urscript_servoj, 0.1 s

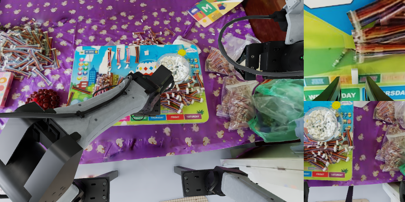R joints -13 78 99 -84 -7 -12, 278 -275 301, 46 2 -89, 1 -100 -1, 98. L joints -44 110 72 -48 -2 -40, 264 -11 18, 8 -2 -100, -7 -100 1, 28. Camera 91 -6 612, 33 -5 -94, -6 -100 3
servoj([-0.2298, 1.3608, 1.7291, -1.4701, -0.1220, -0.2106]) # right
rq_move(0) # right
servoj([-0.7607, 1.9134, 1.2598, -0.8460, -0.0423, -0.6927]) # left
rq_move(182) # left

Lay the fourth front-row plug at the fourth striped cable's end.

servoj([-0.7642, 1.9230, 1.2383, -0.8092, -0.0444, -0.6926]) # left
rq_move(180) # left
